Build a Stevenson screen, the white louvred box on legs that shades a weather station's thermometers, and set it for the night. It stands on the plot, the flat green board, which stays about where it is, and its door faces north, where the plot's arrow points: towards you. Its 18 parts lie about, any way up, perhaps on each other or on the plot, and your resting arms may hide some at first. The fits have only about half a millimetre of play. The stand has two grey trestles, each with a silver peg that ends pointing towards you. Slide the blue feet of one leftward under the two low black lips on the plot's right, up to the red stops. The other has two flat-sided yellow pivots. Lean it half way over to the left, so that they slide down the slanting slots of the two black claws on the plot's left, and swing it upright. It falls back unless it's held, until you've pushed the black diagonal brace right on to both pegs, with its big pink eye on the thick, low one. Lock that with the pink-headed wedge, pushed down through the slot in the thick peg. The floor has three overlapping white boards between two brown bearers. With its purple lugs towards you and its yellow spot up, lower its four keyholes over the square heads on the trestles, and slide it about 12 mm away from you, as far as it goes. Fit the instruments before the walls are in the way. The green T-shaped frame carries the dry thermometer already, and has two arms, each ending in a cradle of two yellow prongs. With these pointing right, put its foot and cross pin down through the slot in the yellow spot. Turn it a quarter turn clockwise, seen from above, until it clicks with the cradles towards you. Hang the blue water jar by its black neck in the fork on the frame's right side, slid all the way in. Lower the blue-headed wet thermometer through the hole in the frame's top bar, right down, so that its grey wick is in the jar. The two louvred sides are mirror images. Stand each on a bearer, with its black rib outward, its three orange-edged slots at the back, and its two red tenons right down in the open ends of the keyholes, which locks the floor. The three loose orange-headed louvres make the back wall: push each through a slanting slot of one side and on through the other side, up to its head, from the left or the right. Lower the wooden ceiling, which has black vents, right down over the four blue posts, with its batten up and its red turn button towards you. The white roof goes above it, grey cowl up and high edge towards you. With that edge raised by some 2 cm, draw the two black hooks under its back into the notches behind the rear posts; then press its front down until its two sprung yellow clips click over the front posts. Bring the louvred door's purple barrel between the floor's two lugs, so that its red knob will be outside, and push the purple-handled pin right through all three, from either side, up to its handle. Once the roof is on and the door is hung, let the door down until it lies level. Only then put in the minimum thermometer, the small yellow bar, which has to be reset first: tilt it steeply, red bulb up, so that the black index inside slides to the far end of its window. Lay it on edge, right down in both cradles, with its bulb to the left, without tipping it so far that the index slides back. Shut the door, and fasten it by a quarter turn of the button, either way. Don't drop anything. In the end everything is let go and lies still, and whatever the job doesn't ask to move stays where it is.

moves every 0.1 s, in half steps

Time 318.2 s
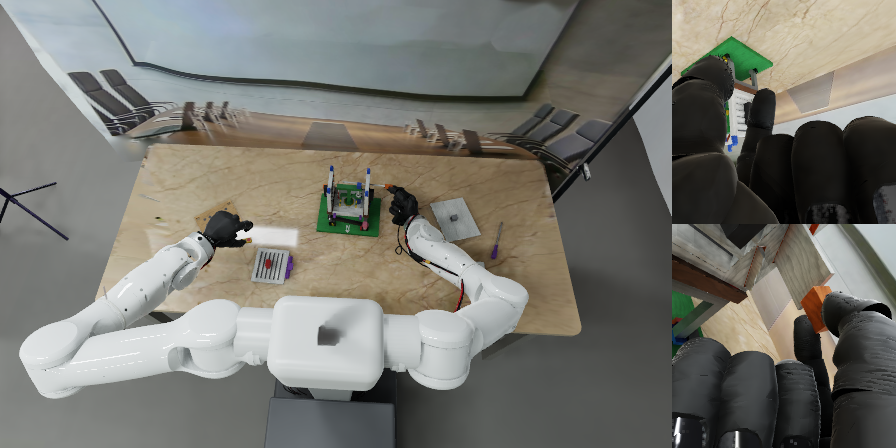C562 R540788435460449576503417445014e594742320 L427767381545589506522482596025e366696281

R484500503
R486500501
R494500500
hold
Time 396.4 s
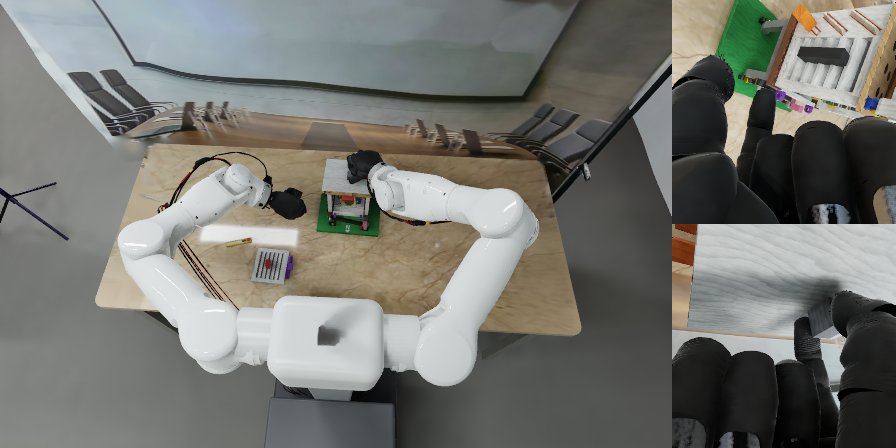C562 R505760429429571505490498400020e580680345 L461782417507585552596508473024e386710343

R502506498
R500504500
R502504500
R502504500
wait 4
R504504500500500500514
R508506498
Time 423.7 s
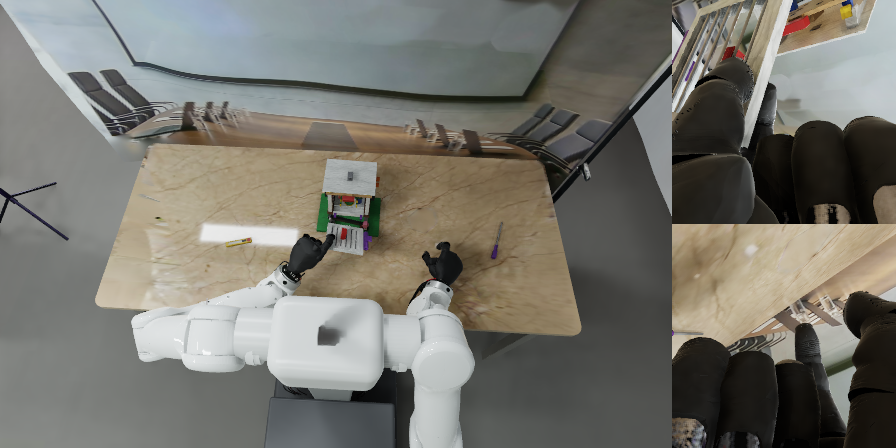C562 R572797380460532586410503457032e550763249 L491770378574543552517414548008e384751306

R552516505494522498500 L504494498479498489497
R550516507496522498500 L504494498481498487497
R562520507494528496500 L502496500475496485497
R550516505494524498500 L502498498479498489497
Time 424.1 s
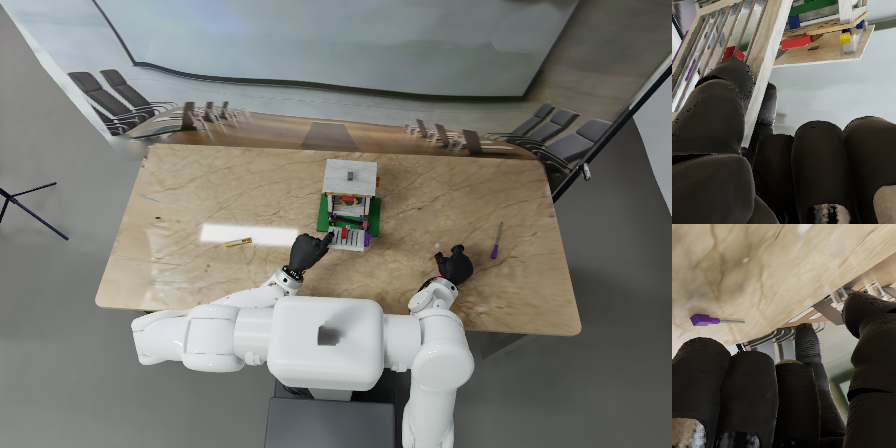C562 R584801381477537590404503474031e547766254 L491769378577544547508421561008e384751304

R550514507496524498500 L504496498481500487497
R562520507494528496500 L502498500475498485497
R552516507496522498500 L502496498479498489497
R552516507496524498500 L504494498481498487497
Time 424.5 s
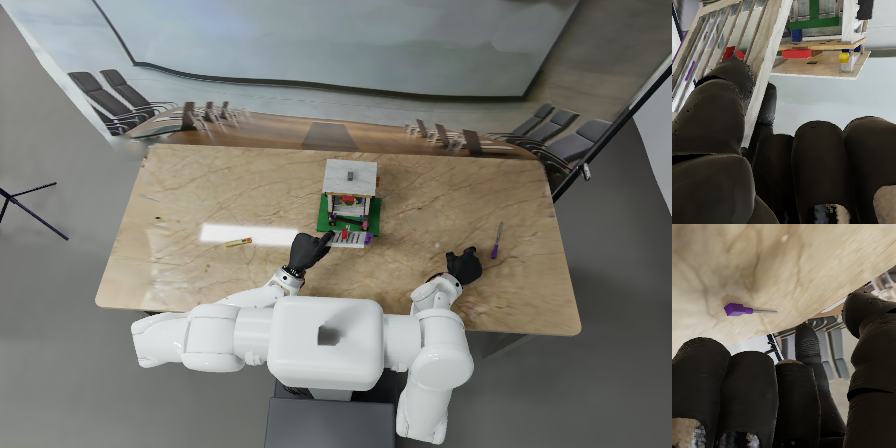C562 R595805381493542591401504491031e545770261 L491769378580544541501431573008e384752303

R562522505494528496500 L502498500475498485497
R550516507496522498500 L502498498479500487497
R552516507494524498500 L502494498481498487497
R562520507494528496500 L502498500475498485497
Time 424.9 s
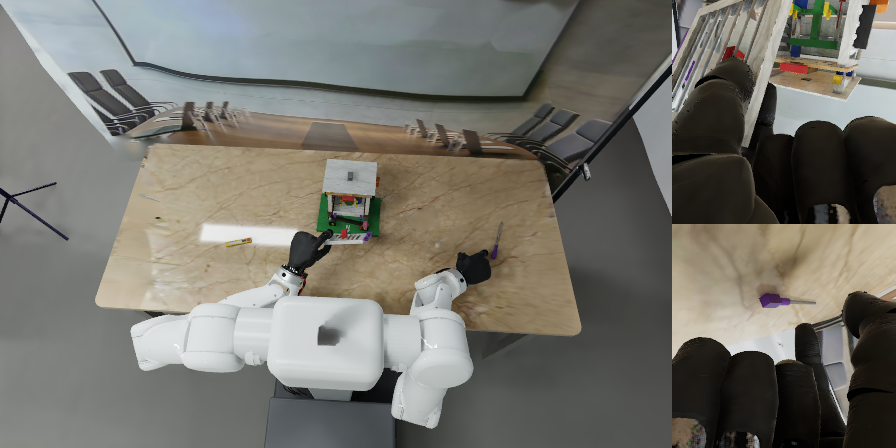C562 R606809381511546588401506509031e543773270 L491770378584542535493445583008e384752301

R550514507496522498500 L504496500479498489497
R550516505494524498500 L502494500481498489497
R562520507494528496500e486510575 L502496500477498485497
R551516509496522498500e484506567 L502496498481498487497
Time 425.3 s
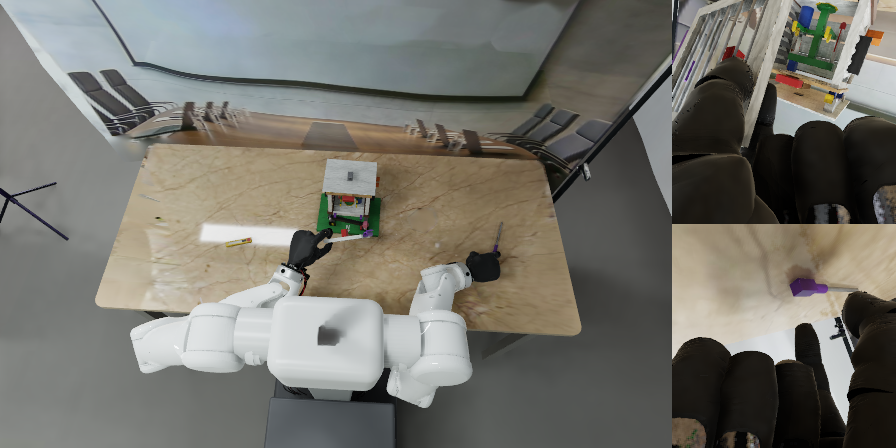C562 R617813382525549583403509524031e542775281 L491770378586540530488458590008e385752300

R550518507496524500500 L504494498479498487497
R562520505494530496500 L504496500475498485497
R552516507494524498500 L502494500481498487497
R524508507498510500500 L502496500477498487497
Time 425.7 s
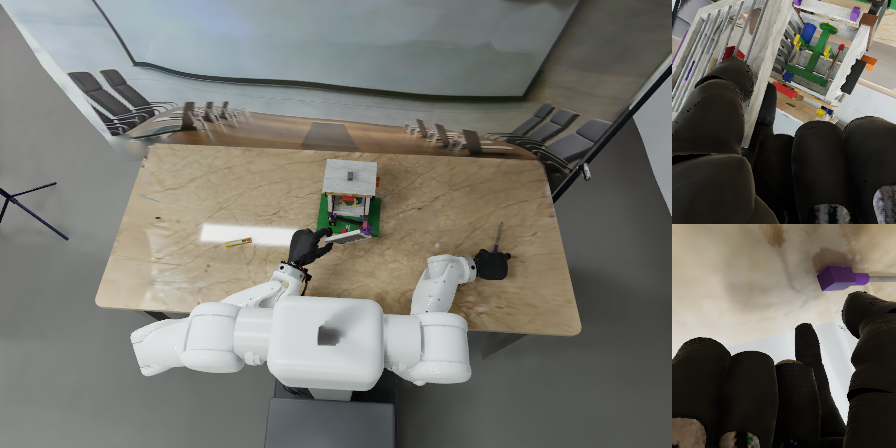C562 R627817383540552575409511540031e542775294 L492770379590536525483476596008e385753298

R508498504e485498519 L502498500471498484497
Re479498515 L502492500469496480497
L502494500469494482497
L504494500469494482497
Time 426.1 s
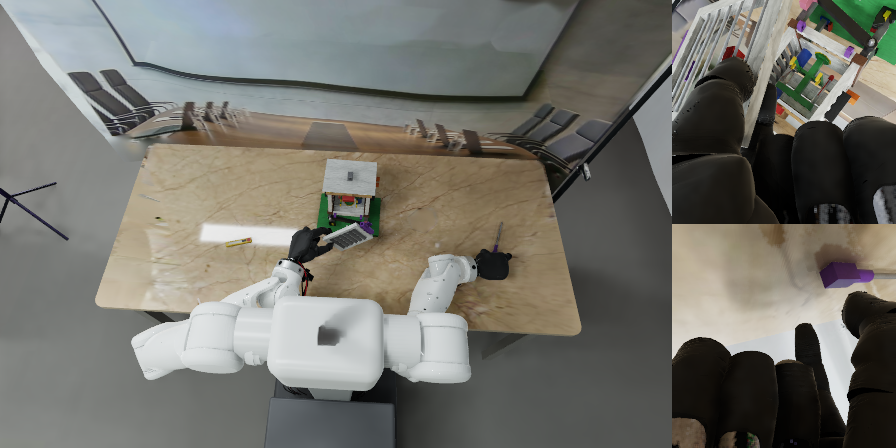C562 R628817382541552575410512541031e540774297 L492770379593530521478502597008e386754296

R500498504 L504494500469494482497
R500498504 L502492500469492482497
Re485496513 L502492500469492482497
Re481496513 L504492500469492482497
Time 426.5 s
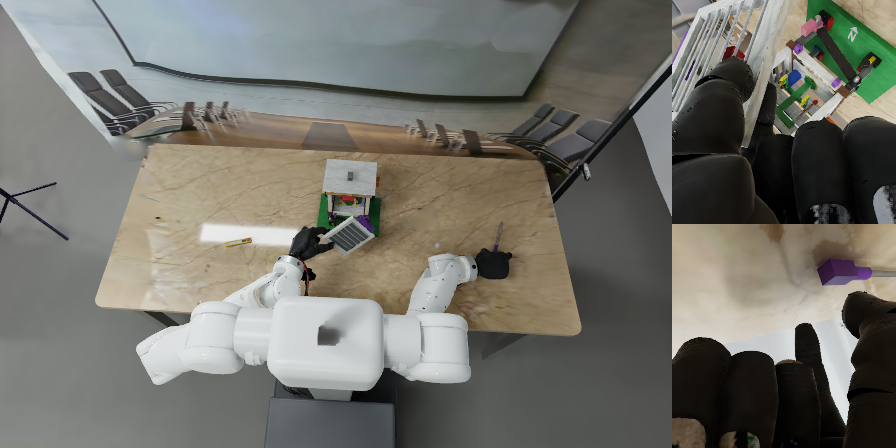C562 R628816383541552575409512541031e539774297 L492770379595523520474528592008e389757294

L504494502469492482497
L504492502469492482497
L502492502469490482497
L502492502469490482497
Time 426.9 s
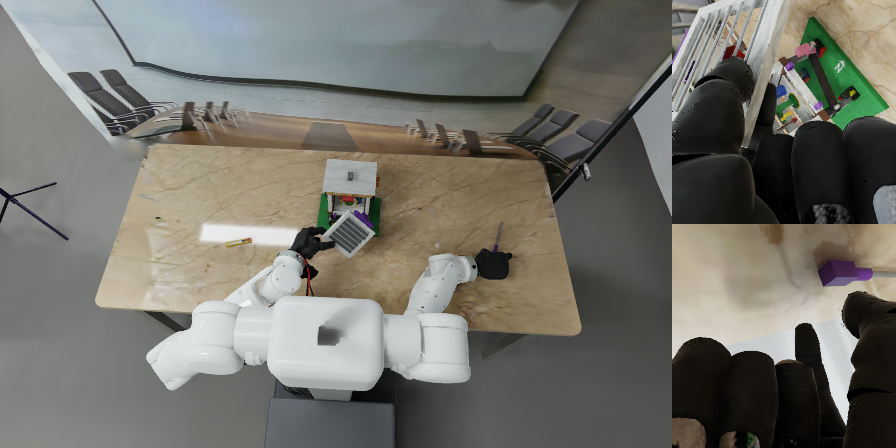C562 R628817383541552575410512541031e537774298 L492770379596516522473552581008e395762292

L504494502469492482497e530520496
Re488498509 L504492502469492482497e532520498
Re487496511 L502490504471490484497
L502490506471488482497
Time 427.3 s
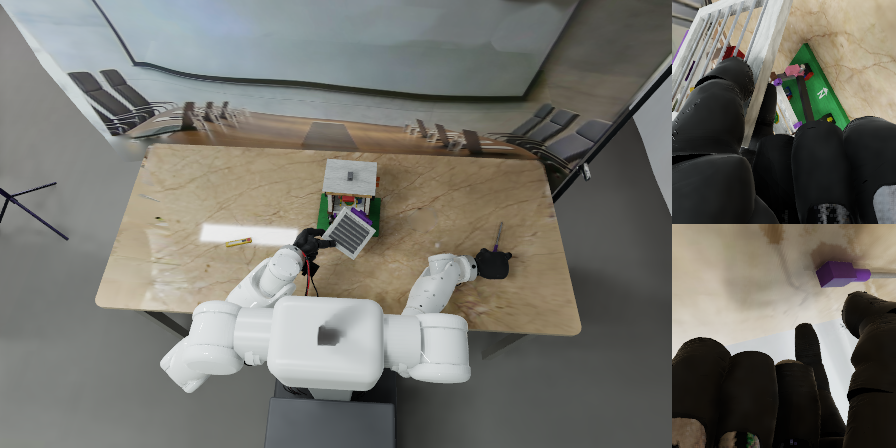C562 R628817383541552575409512541031e536773299 L493770379596509526476573564008e401766291

L502496504469488482497
L500502506471490486497e481488549
L498510506473490489497
L498516506471486492497
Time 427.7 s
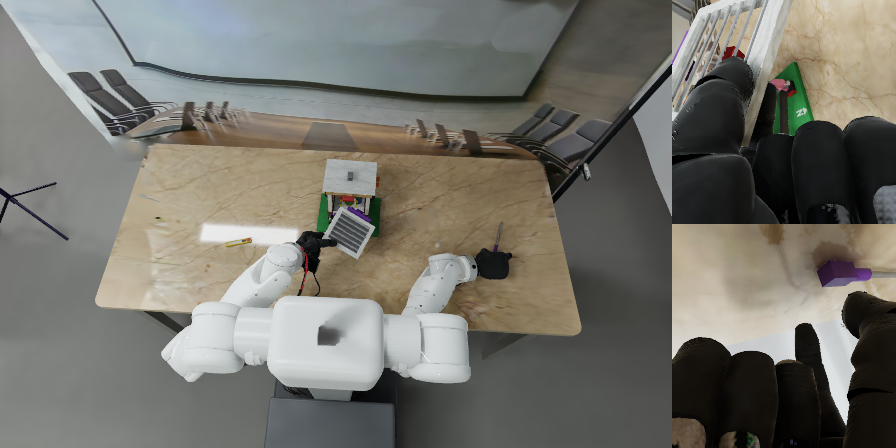C562 R628817383541552575410512541031e536773299 L493772379594505533480588542008e402766297

L500516504469484490497e515506519
L500520506471484490497e523510513
L500524506471484490497
L500528506469482492497
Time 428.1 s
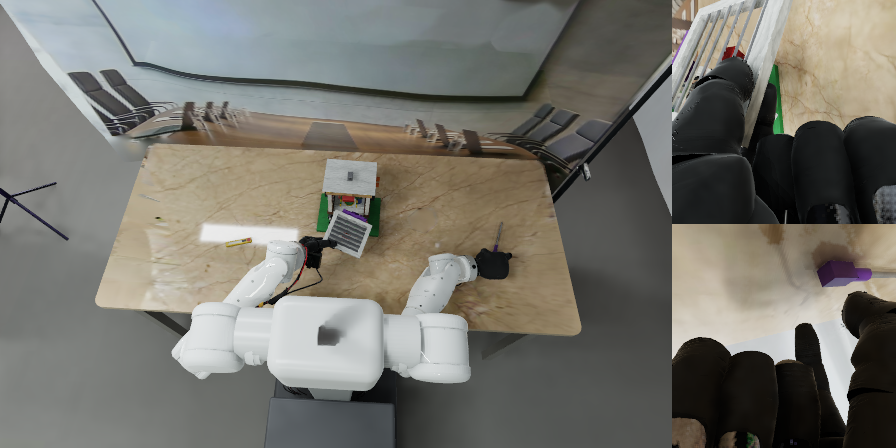C562 R628817383541552575410512541031e536773300 L492777380590507543483597519008e407768299

L502532504469482492497e519506515
Re490498507 L504532502469480490497e496496528
Re490498507 L496536504470482496497
L498536504470484494497
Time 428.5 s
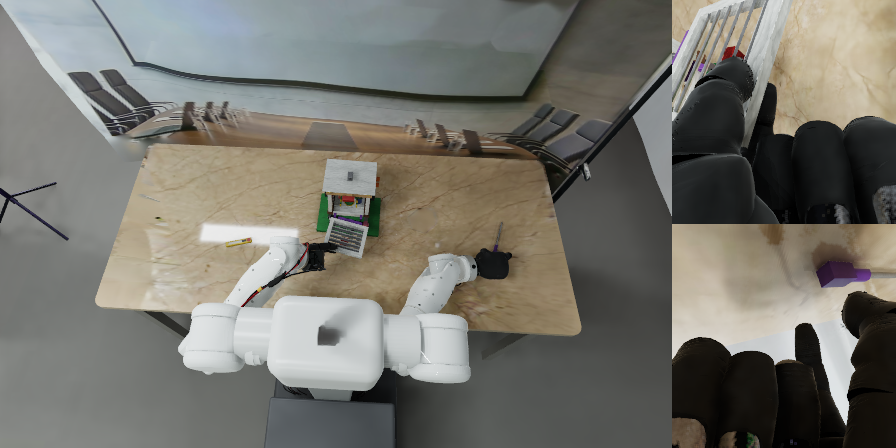C562 R628817383541552575410512541031e535773300 L493784380584513553489599493008e409769303

L502532506469482492497e459470558
L496532508474484495497e455466561
L493532512478486499497
L496520506488492499497
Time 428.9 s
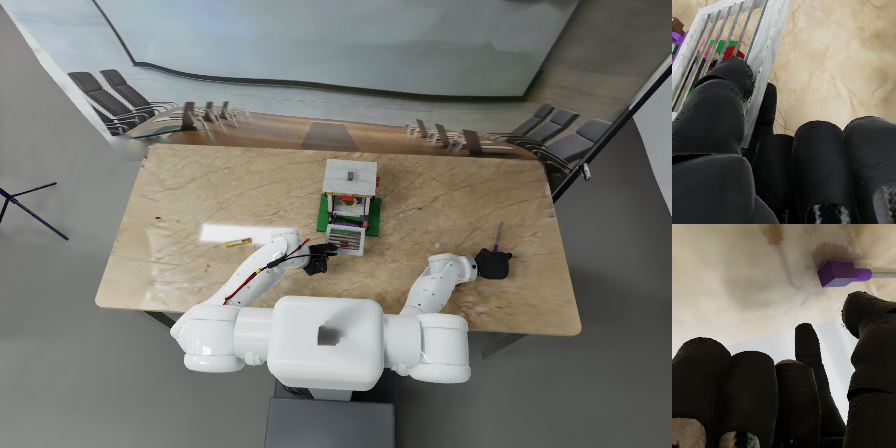C562 R628817383541552575410512541031e535773300 L493790381578520559495596474008e404764311

L501512512496498500497e482480529
L505510514e476474539
L497510518498500502497
L499510514
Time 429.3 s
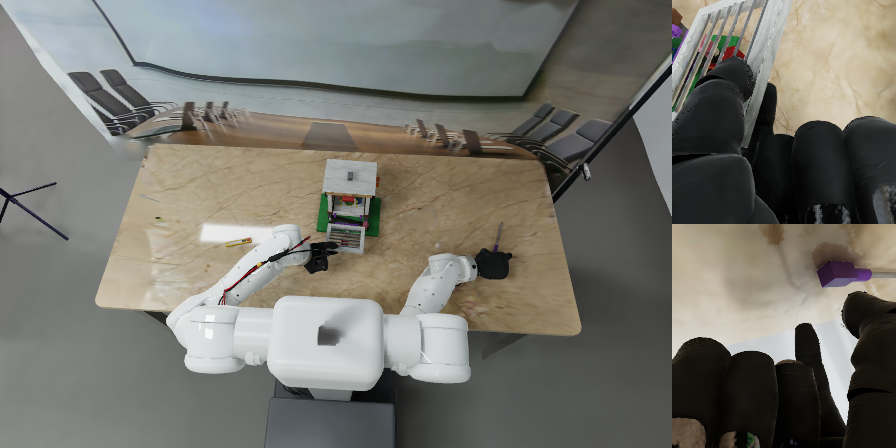C562 R628817383541552575410512541031e535773300 L493792383578521559496596471008e402762316

L501508514e483478527
L503506512498500500497e480472533
L495508514
L499506510
